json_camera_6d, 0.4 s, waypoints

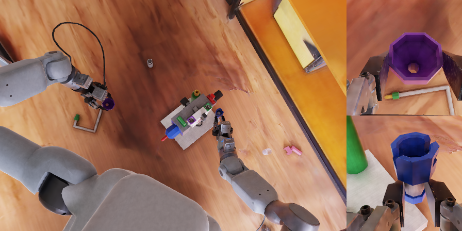R 212 -4 1380, -8 -74 66, 100 -9 2, 21. L -268 -47 1213, 40 38 83, -40 89 -22, 50. Camera 1427, 0 -21 -98
{"right": {"position": [0.212, -0.004, 1.380], "rotation": [-0.044, -0.664, -0.747, 0.996, -0.086, 0.018], "gripper": 0.021}, "left": {"position": [-0.268, -0.047, 1.213], "rotation": [0.825, 0.242, -0.512, -0.397, 0.891, -0.220], "gripper": 0.050}}

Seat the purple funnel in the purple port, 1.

{"right": {"position": [0.164, 0.010, 1.372], "rotation": [-0.061, -0.661, -0.748, 0.992, -0.123, 0.028], "gripper": 0.000}, "left": {"position": [-0.219, -0.049, 1.191], "rotation": [0.789, 0.236, -0.568, -0.412, 0.888, -0.203], "gripper": 0.007}}
